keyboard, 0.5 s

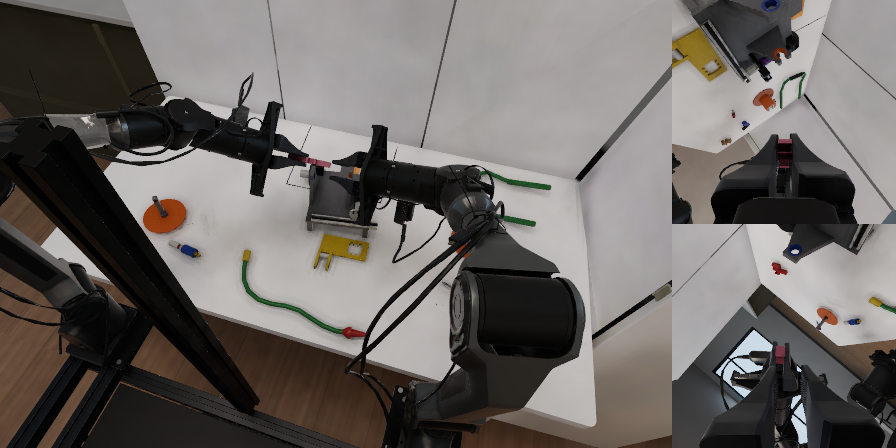R 5 533 487, -75 40 53, -18 65 -74, 21. L -66 550 532, 80 56 22, 22 -61 76, 9. Camera 799, 0 82 57, 100 0 0

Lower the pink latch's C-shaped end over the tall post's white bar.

R> d1 r1 w2 k1 e1 j1 L> x9
